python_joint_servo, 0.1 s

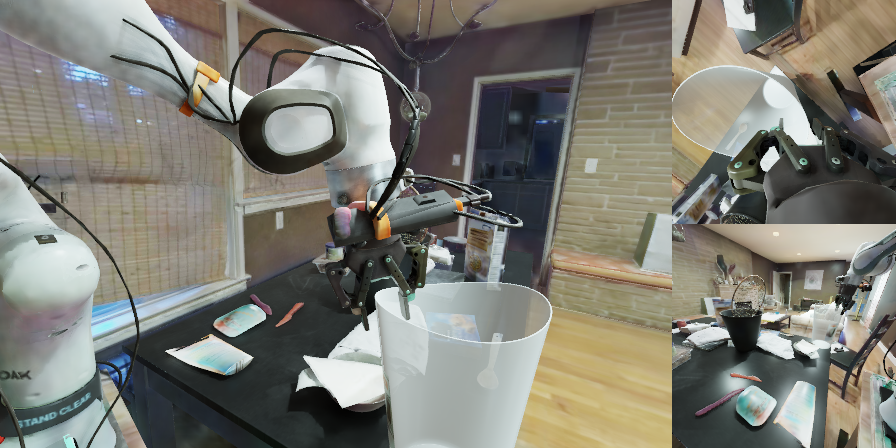R joints 7 -27 -53 -138 -26 132 -82, 338 -370 307, 17 -12 -98, -78 58 -21, 55. Camera -18 -613 530, 70 68 -21, 70 -71 2
arm.servo_j([0.125, -0.466, -0.929, -2.417, -0.447, 2.304, -1.432])
arm.gripper.move(0.055)

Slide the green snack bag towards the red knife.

arm.servo_j([0.124, -0.470, -0.923, -2.415, -0.448, 2.299, -1.433])
